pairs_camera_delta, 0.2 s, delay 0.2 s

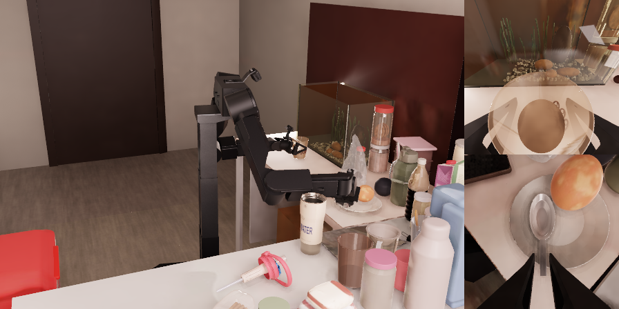R 462 199 1956, 21 60 77, 92 14 -36, 24. L 364 -45 2551, 94 5 34, 31 32 -89, 82. Base. Camera 896, 0 -94 -34

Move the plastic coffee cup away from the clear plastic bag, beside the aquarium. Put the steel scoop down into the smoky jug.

R: position x=+1 y=+4 z=+6 rotation rx=+0.1 ry=-0.1 rz=+0.0 grip=+1 | L: position x=+0 y=+0 z=+0 grip=-5 | base forward=+0 left=+0 turn_left=+0.0
